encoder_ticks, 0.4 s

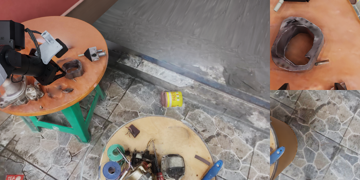R joints -14 77 97 -84 -6 -12, 274 -360 292, 45 0 -90, -1 -100 0, 98. L joints 1 124 116 -50 22 40, 544 261 161, 50 -36 -79, -68 -73 -10, 36. Camera 100 18 705, 55 -1 -83, -2 -100 0
1893,2926,3149,1096,1981,1912,98,2064,3460,3367,1484,2300,2501,36

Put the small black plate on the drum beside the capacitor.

1893,2926,3149,1096,1981,1912,98,2125,3607,3644,1135,2392,2832,36
